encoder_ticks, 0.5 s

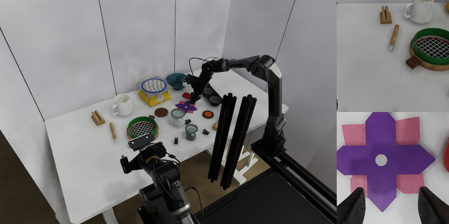R joints 18 109 -78 8 47 -25, 398 -152 57, 22 21 -95, 63 -77 -2, 46. L joints -2 0 -30 2 62 -2, 110 308 205, 87 -2 -48, -2 -100 0, 100. Camera -393 497 848, 64 -40 -66, -53 -85 0
2250,3290,1161,2138,2583,1759,46,2020,2043,1706,2072,2754,2030,100

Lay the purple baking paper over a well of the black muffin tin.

2282,3298,1152,2098,2605,1815,45,2020,2043,1706,2072,2754,2030,100
